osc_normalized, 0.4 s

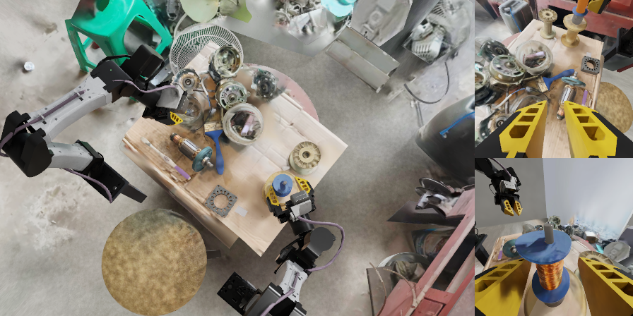R 300 -164 152, 49 87 -8, 87 -49 0, 64. L 270 174 166, 20 -69 -69, -93 -37 9, 22. Camera 90 -172 1304, 16 13 -98, 63 -77 0

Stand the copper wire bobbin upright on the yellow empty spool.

[-0.065, -0.119, 0.011, -0.001, -0.002, -0.008, -0.38, 0.063, 0.277, 0.016, 0.242, 0.076, -0.003, 0.53]
